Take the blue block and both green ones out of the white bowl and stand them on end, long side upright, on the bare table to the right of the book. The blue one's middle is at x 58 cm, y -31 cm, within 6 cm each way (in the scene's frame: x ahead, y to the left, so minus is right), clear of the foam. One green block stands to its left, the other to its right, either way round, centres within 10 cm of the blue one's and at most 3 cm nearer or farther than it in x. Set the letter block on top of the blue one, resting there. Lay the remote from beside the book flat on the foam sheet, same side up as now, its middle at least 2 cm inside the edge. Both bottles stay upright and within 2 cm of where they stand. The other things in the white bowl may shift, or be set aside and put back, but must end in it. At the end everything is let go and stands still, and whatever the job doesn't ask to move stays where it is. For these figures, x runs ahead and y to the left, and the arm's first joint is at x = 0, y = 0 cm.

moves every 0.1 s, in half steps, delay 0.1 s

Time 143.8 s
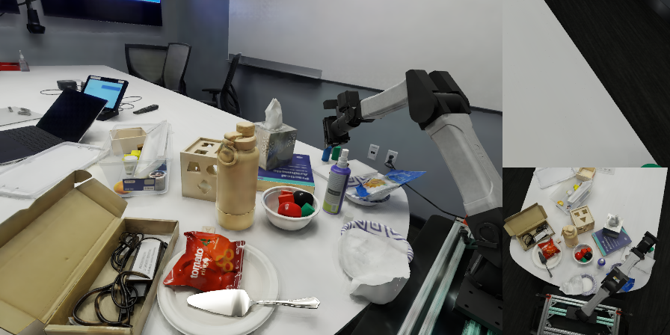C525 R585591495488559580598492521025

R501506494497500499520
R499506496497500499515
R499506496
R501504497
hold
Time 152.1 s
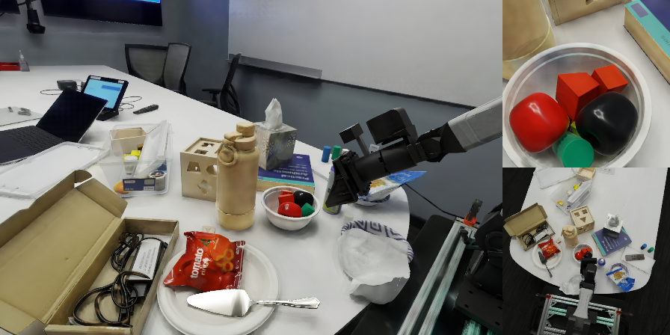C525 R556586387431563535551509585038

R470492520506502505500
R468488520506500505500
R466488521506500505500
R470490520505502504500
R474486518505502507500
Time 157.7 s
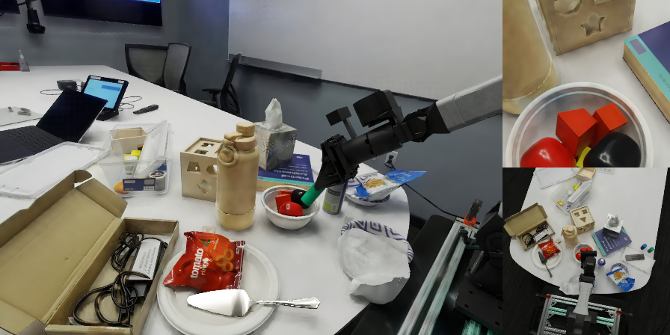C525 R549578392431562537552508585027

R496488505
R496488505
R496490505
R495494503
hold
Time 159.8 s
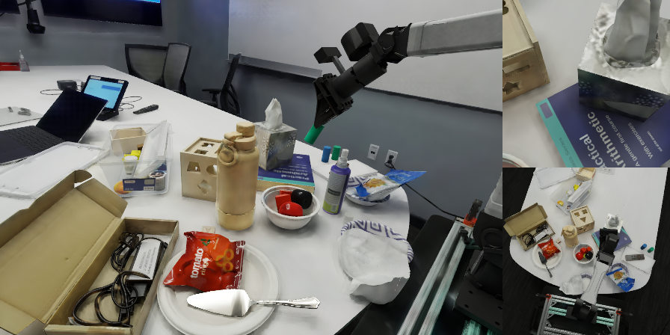C525 R552550427445571544560497580027

R525546575494506477490
R526544562495506482490
R531548559496508481490
R534548559495506479490
R531548576498508480490
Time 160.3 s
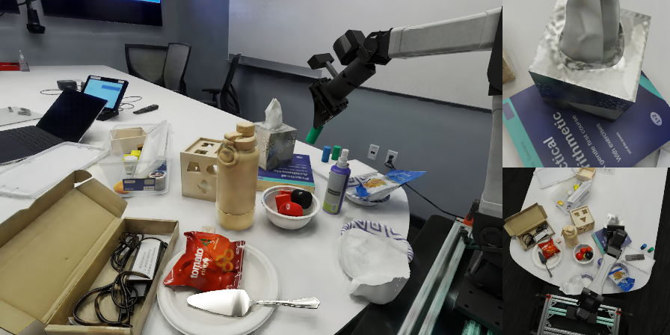C525 R555553438451575545562493578027

R529544563497506482490
R535550558496508481490
R538552559496506481490
R538554573499508481490
R535552558497506482490
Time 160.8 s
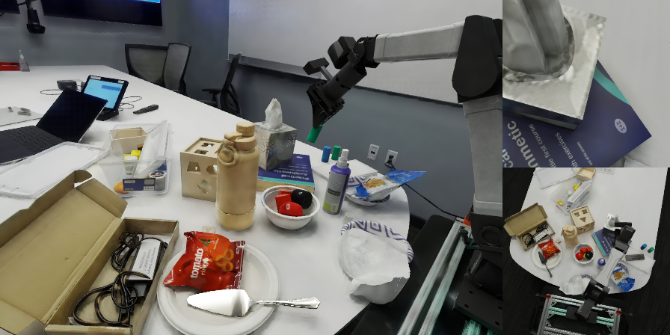C525 R559558454458577549564487576027

R540556555499508481490
R541556556500506483490
R543558570502506482490
R538552559501506484490
R541556559501508484490
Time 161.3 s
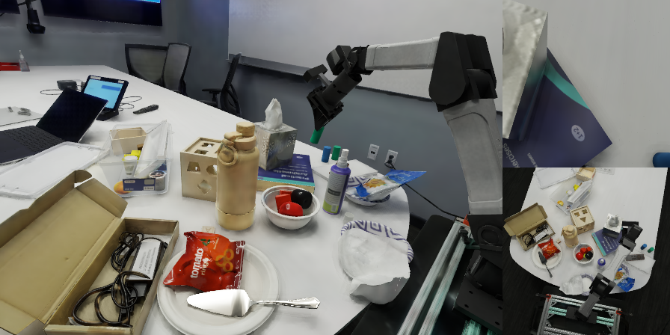C525 R564563465464577552565481573027

R543556558501508484490
R543558573503508483490
R539554556501506484490
R540566550499506484490
R540576548497506485490
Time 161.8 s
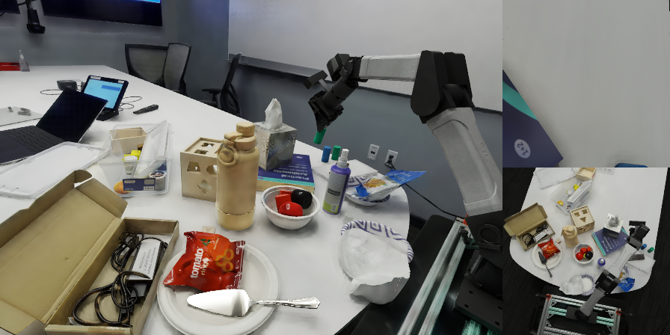C525 R571568479471577557567473569027

R536582555499506484490
R533574541495506486490
R522580518491504487490
R513576501489502488490
R504574495489502491490
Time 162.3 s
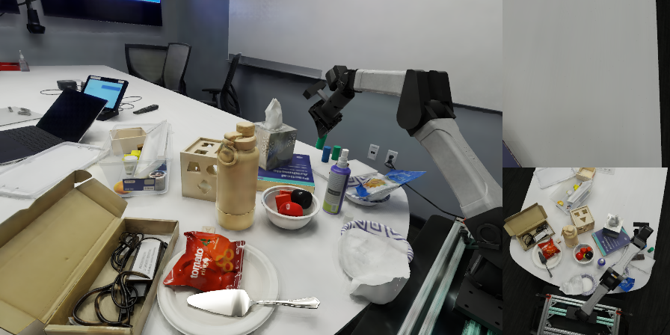C525 R575576487475577559567470568027

R504574495490502492490
R504574495490502492490
R502572496490502492490
R501572497490502492490
R499572496490502492490
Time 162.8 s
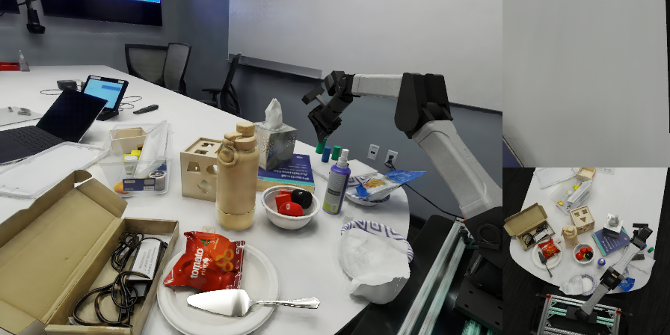C525 R575582486476579556567471569027

R498566497493502493490
R496554498494502495490
R496546498497502495490
R496546498497502495490
R497544499497502495490
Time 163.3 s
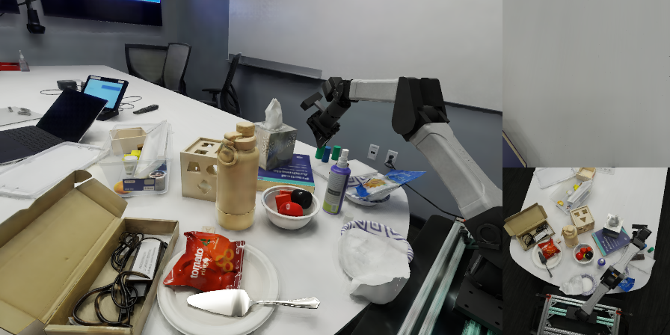C525 R575585486477580555567472569027

R499546496494502495490
R499546496494502495490
R501544494494502495490
R499530496
R501512497
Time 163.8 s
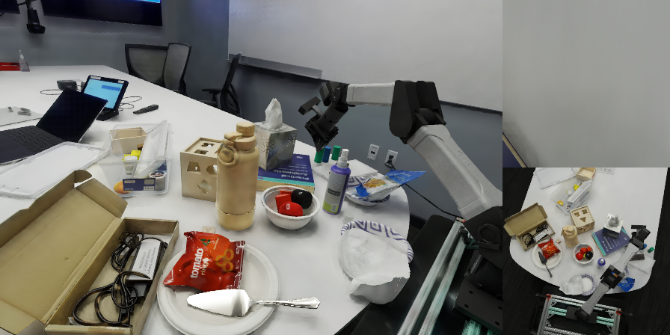C525 R575590486479582554566472569027

hold
R501496502
hold
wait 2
R502504499
R500510500
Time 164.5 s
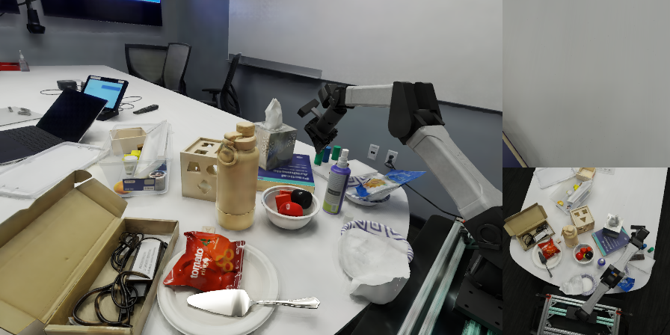C525 R575591486480582553566471569027

R500514500
R500500500
R500500500
hold
hold
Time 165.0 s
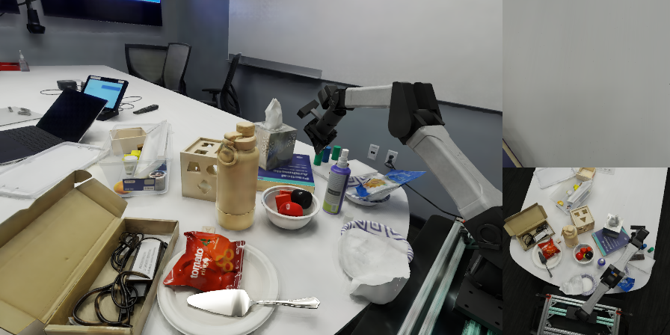C525 R574592487480581554566471569027

R501500497499500498517
R501500497499500498517
R501500497497500499514
hold
hold
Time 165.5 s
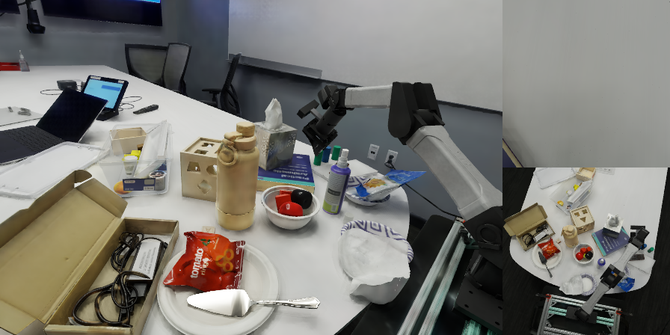C525 R575592487480582554566471569043

hold
hold
R500460476
R503418454
R494406431499504503500
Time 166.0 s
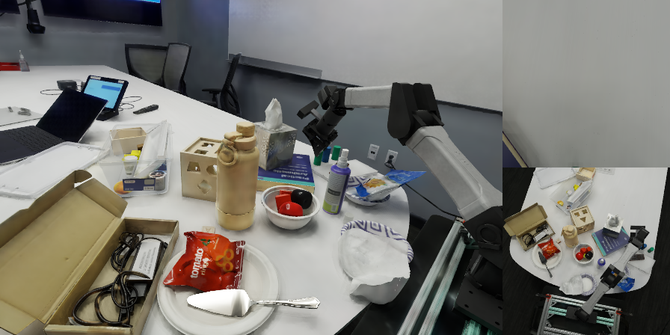C525 R575593484481583552566472570043

R482386428505508504500
R472386432509510506500
R476414451509510506500
R481436448506512505509
R488448440502514503509
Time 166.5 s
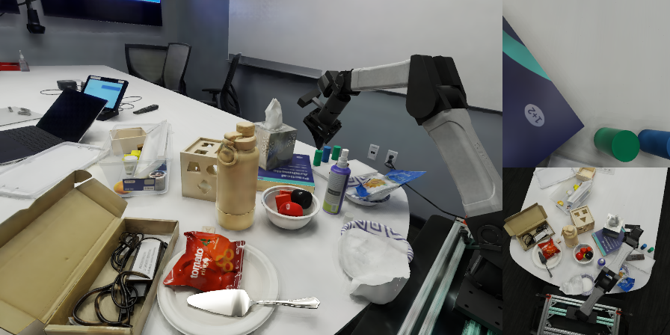C525 R570579470481584550568474568047

R489446428499516503505
R488442447503512505500
R483432444506512505500
R485434435503512505500
R486438420501514504500
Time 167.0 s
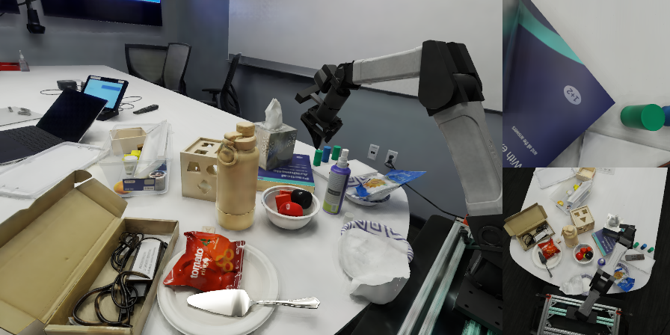C525 R567574458485586549573476564051

R489446435502512503500
R488450433502514503500
R487452429502516503500
R486454417501518504500
R489458432501514504500
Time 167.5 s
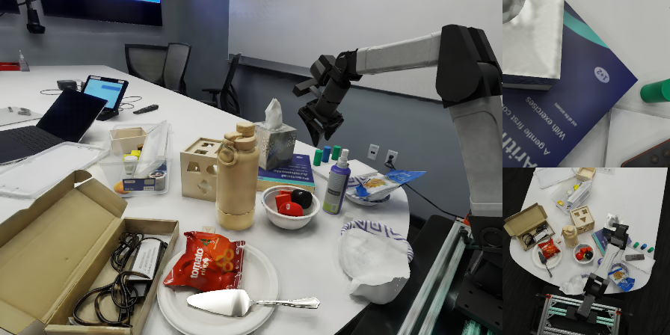C525 R562568444487587548577478560051

R488456433503514505490
R487458431505516507490
R486462417503518505500
R487466431503514505500
R482466432506516508500
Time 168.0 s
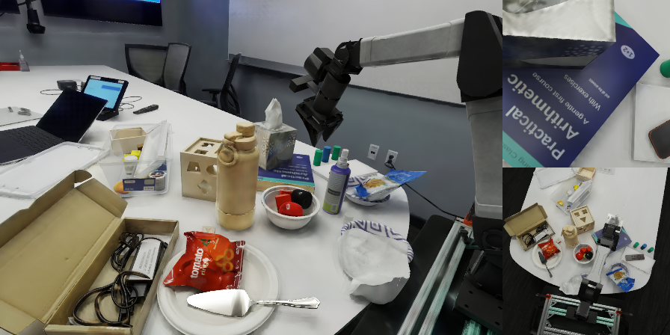C525 R557563432488586549580479556042

R484468431507518507500
R483470419507520507500
R487470436507516507500
R485470435508518509500
R485474435508520509500
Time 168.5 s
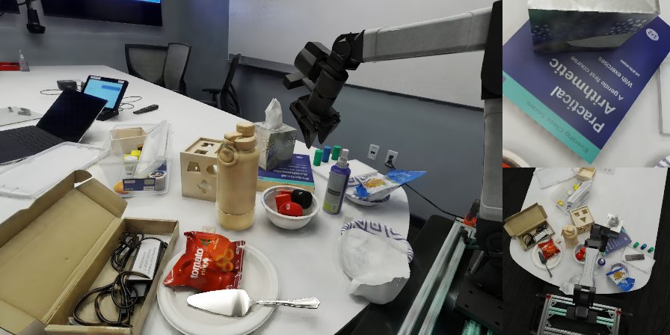C525 R549560417489585552584480550041

R482476425508522509500
R488478438507518507500
R487480436507520507500
R487480436508522509500
R483482426511524509500
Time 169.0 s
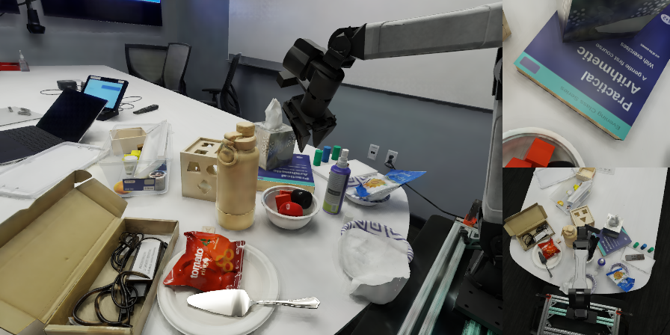C525 R543558404492583555589481542041

R490482439508518509500
R487484439510520510500
R483484441510522510500
R479486434512524511500
R482486446511518509500
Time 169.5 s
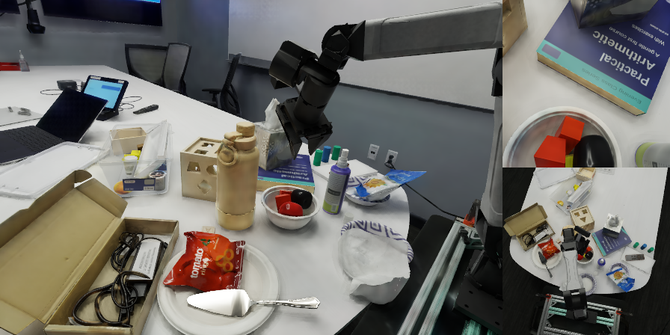C525 R537558391494581559592482534041

R475490449510518510500
R468494454511520512500
R459498448512522511500
R469500456508516509500
R465504453510516510500
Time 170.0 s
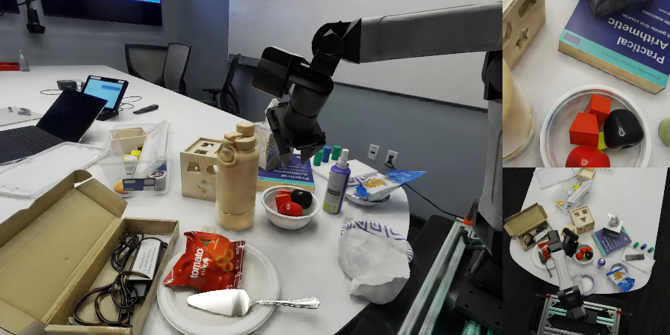C525 R528559376494577564595485527041

R465506456510518510500
R453508453514518513500
R463506460510514510500
R463512460510512510500
R459514465511514512500
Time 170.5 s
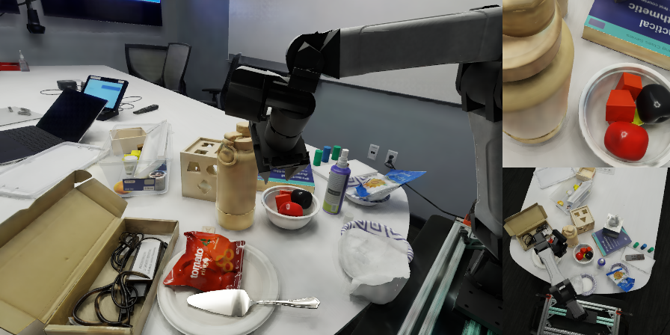C525 R519563365495574567597487521041

R446518464512514514500
R458516471511512512500
R455522470510508510500
R453522474511508512500
R439528474512508514500
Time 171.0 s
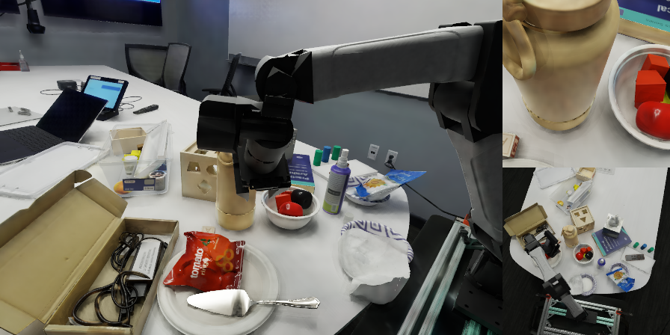C525 R510569358495570572598491515041

R454522479511506512500
R454526476510506510500
R451526478511506512500
R441526478512506514500
R454524479510504510500
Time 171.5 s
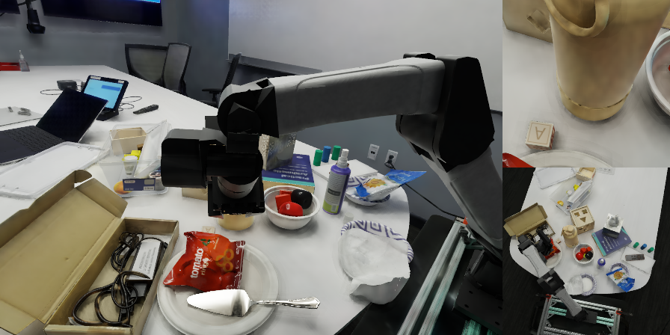C525 R499576352493566575599495513041

R468524488507504507500
R477520499507504507500
R478516508507504507500
R478516508506502505500
R477514506506502505500
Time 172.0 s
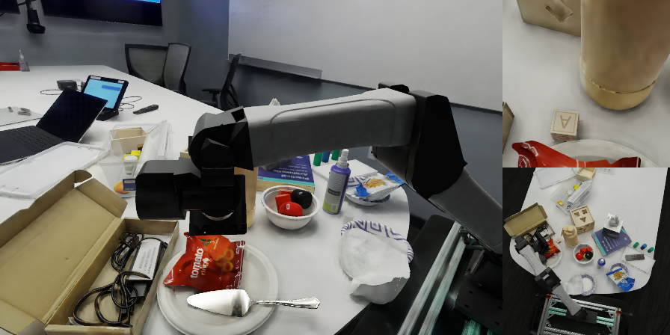C525 R493582349492563577599498512041

R481510504505500507500
R483508504505500507500
R483506504503500505500
R482512503503500505500
R482512503503500505500
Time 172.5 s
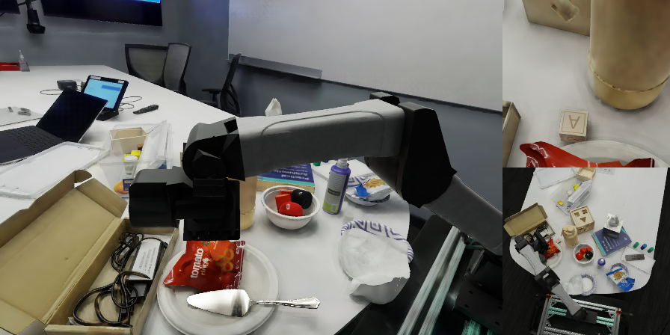C525 R490585350491562578599499511041

R489506502
R489498502503500505500
R489492502503500508500
R489492502502500506500
R491494501
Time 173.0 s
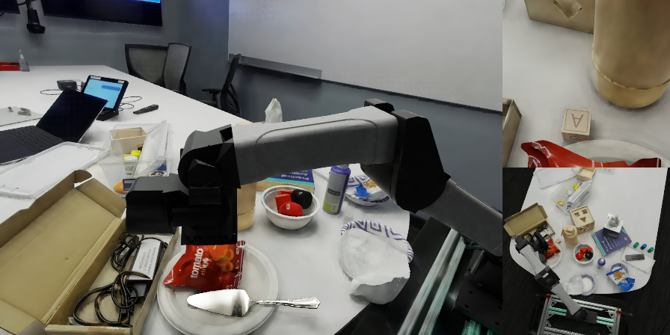C525 R490587350492561579599499511041

R494496499
R494496499
R496496501
R497498499
hold
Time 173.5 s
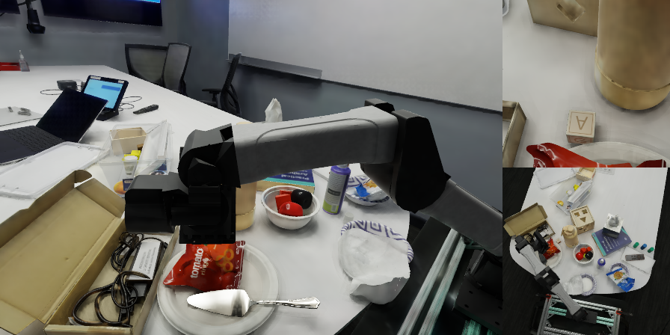C525 R489586350491561579599500511041

hold
hold
R498492528499502496500
R495482557498502489500
R496480576497502485500
R510504588497502478500
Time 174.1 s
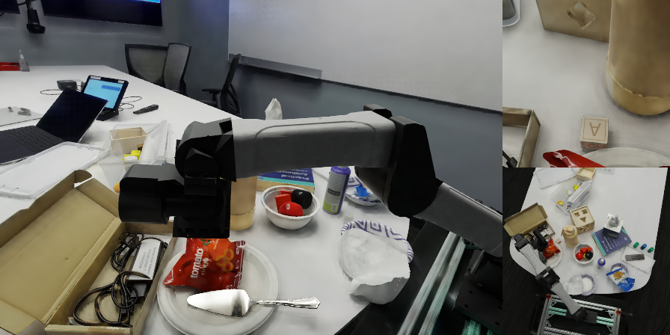C525 R485583352488560579599505511041

R524530581495500472500
R525546558493496468500
R518544529493494473500
R509540513492494481500
R502534506492496488500
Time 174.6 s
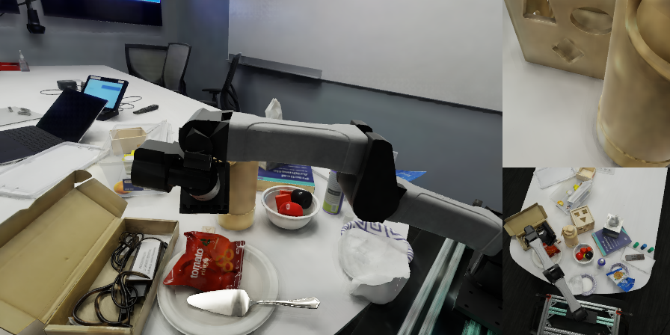C525 R486585368495560580600497508041

R498532508493498493500
R496534508493498493500
R497534509494498495500
R498532511494498495500
R499532513492498496500
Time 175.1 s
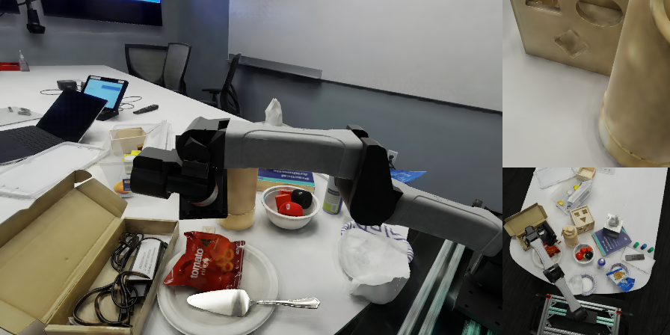C525 R485588368495561579599495510041

R499530513492498496500
R500524510492500496500
R502522506492498496500
R501518502492498496500
R503518501492498496500
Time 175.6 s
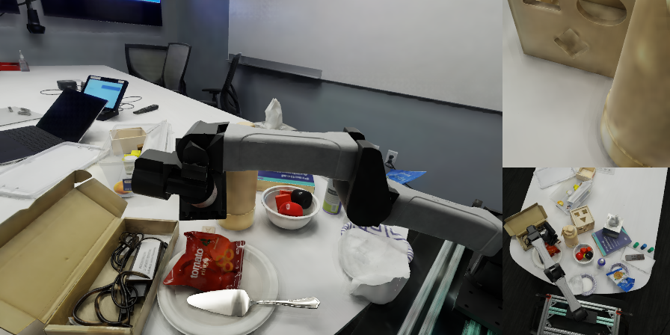C525 R485590370495561579599495510041

R503518501494498495500
R503518501494498495500
R503516501495500496500
R503512501
R503506501
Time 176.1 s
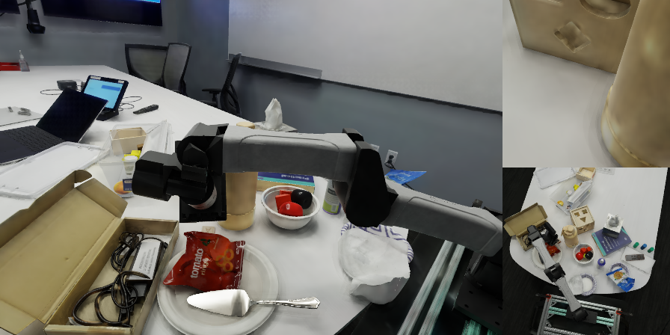C525 R485592370496563578599493511041

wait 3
R501506502
R501510504
R501512504
R502516506
R502518506
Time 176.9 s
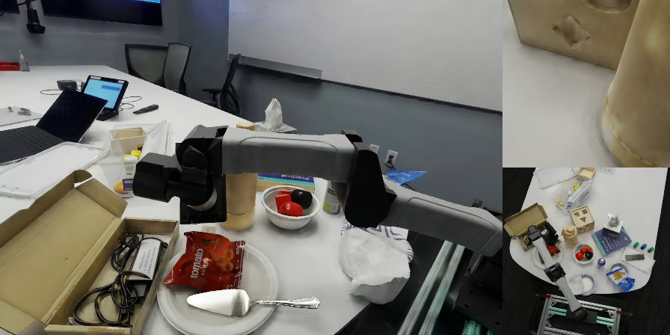C525 R485593370496563577599493511041

R500514507
R500514507
R500512507
R505508507
R516512506500498493500
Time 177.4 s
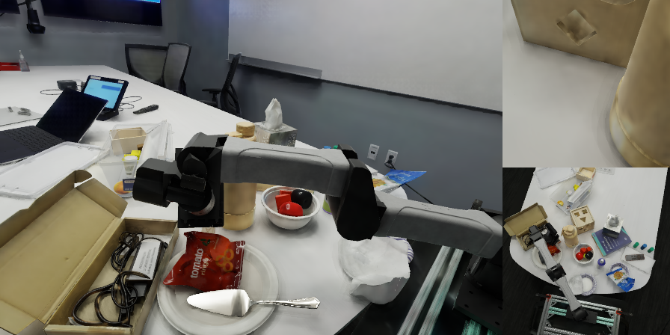C525 R483597371494563578599498510041

R521514505500498490500
R515510504500500493500
R513512505500500493500
R513514505500500493500
R512516506500500493500
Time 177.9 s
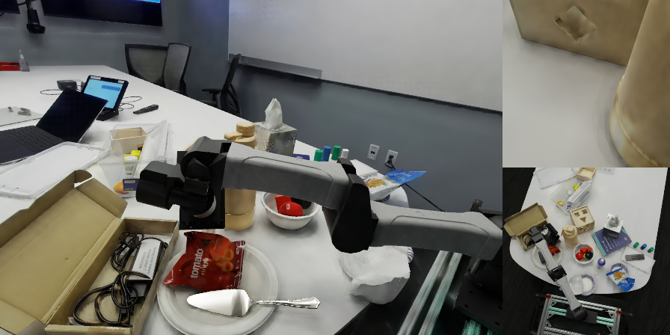C525 R484598372494563578599496511041

R513520508500500493500
R500500500500500500500
hold
hold
hold
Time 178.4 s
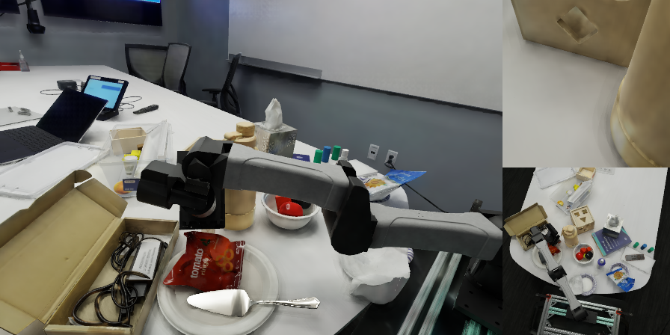C525 R483598372493563578599496512041

R503500501499500498506
R506498501501500497506
R508498502
R508498502
R508498502
R508498502
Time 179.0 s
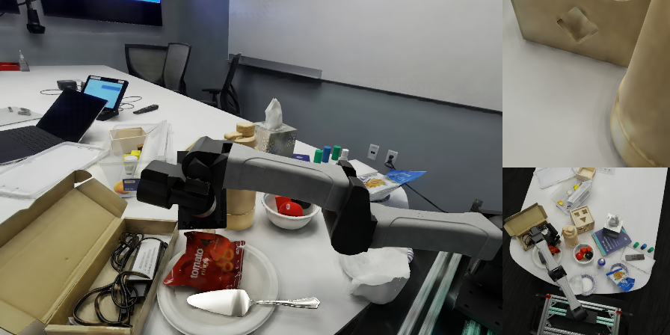C525 R484598372493563578599496512047

R508498502
R508498502
R508498502
R506498501
R504500502
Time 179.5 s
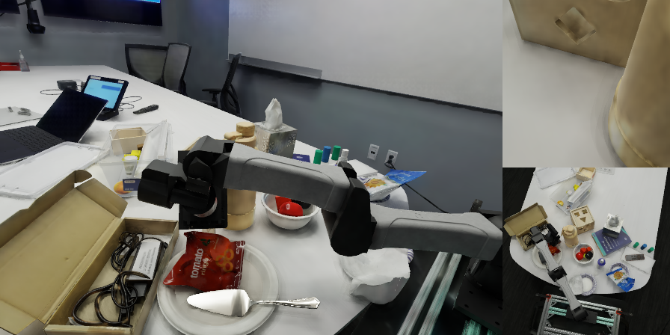C525 R484598372494563578599496512047

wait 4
R501504502501500497500
R502510503
R505514504499502496500
R505516504
R505518504
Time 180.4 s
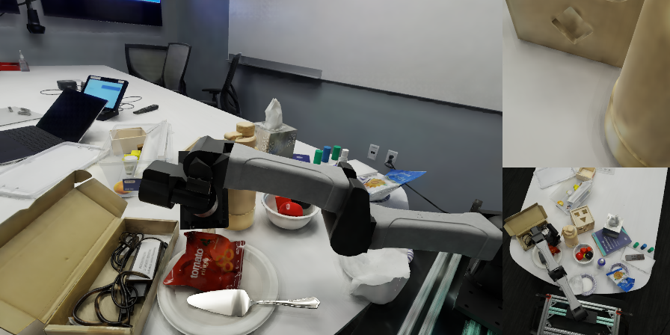C525 R485598373495563577599494511047

R505518504501502497500
R504518502
R502514503501502497500
R501508502
R501504502
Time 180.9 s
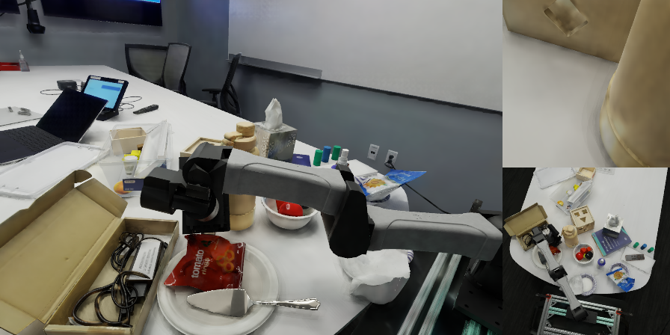C525 R486601373497563577599492511047

hold
hold
R498500501501500502472
R498500501501500502472
R497498499501500502485
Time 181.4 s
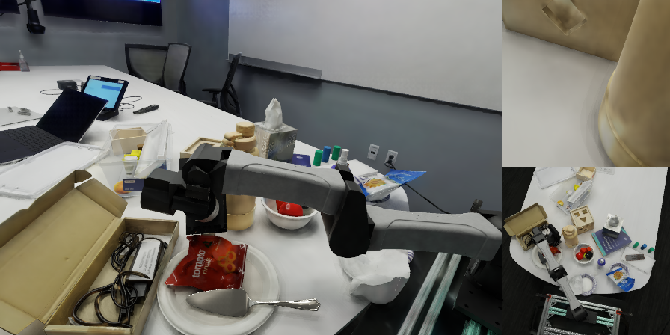C525 R486602373497563577599491511030

R498500501500500500493
R498500501500500500493
R498500501500500500493
R495488496512500499490
R491478494522498500490
R480450489531496506490
R470424484534494513504
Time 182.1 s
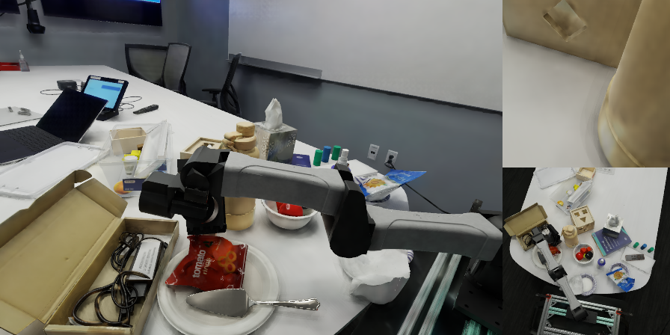C525 R486601374498558582599489511027

R464398479527494518500
R462376477522494521490
R479364480511496516490
R494358485505496514504
R514380485502498506500
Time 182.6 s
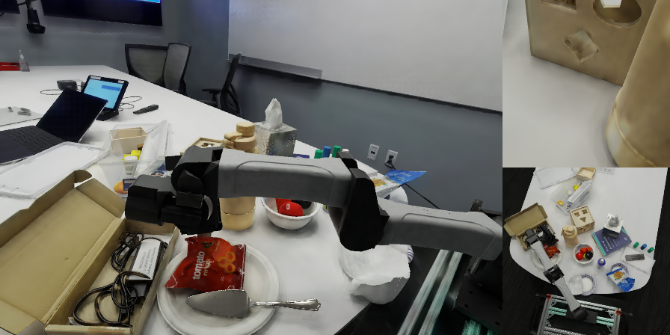C525 R484589369494550586598488514027

R526410485500498500500
R536444482499496491490
R540464480496496491490
R538468481494496495490
R531464481493496500504
